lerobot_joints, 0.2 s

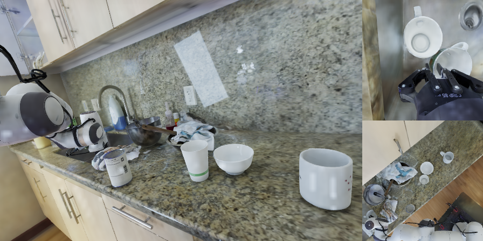R joints 34 82 0 -44 5 136 126, 677 473 75, 12 16 -98, 99 -13 10, 30. Camera 89 -351 499, 86 45 -25, 42 -89 -18
{"j1.pos": 34.3, "j2.pos": 81.6, "j3.pos": -0.4, "j4.pos": -43.7, "j5.pos": 4.6, "j6.pos": 136.4, "j7.pos": 126.4, "grip.pos": 34}

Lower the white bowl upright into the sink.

{"j1.pos": 34.3, "j2.pos": 80.3, "j3.pos": -0.4, "j4.pos": -45.3, "j5.pos": 4.6, "j6.pos": 136.5, "j7.pos": 126.4, "grip.pos": 33}
